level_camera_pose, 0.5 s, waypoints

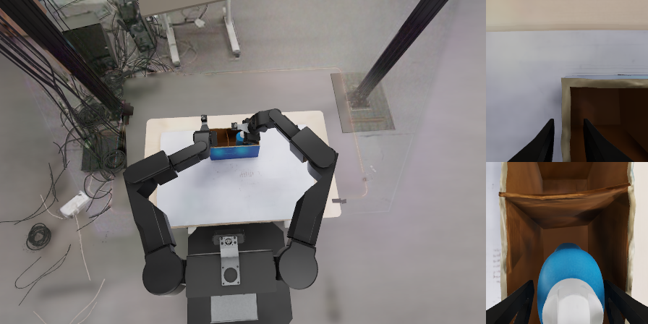R 4 1058 473, -43 90 -2, -6 -1 100, 62. L -170 1080 465, -2 94 33, 100 0 6, 26. Camera 1213, 0 95 31, 100 0 0
R501764368457590498494499600062 L457770366498594533600500506026

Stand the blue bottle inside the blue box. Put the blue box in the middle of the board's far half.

R501756368457590497494500600063 L457759367497594534600500507028
